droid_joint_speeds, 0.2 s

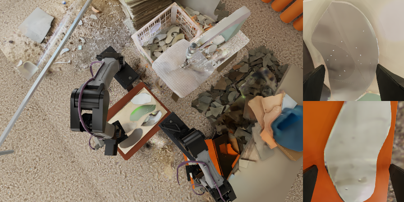R joints -100 205 109 11 2 25, -40 -511 -478, -6 -8 -99, -82 58 0, 87. L joints -136 141 60 -5 8 55, -225 6 -180, -14 5 -99, 19 98 3, 61. Camera -91 -108 747, 12 13 -98, 74 -68 0

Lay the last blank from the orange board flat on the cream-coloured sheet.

[-0.01, 0.08, 0.13, -0.06, 0.00, -0.01, 0.00, 0.00, 0.02, -0.01, 0.03, 0.00, 0.00, 0.76]
